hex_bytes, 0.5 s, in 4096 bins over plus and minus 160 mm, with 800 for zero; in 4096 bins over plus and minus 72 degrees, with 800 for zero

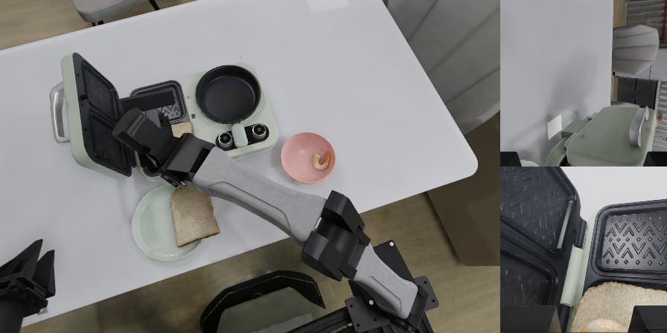R -231 640 253, -52 64 56, 85 32 43, 15. L -361 547 30, -29 47 83, -12 -88 45, 33. Camera 744, -1 95 32, 100 1 0

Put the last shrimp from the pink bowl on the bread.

8787CC6F57F67FA7FEA64800800800800800800919
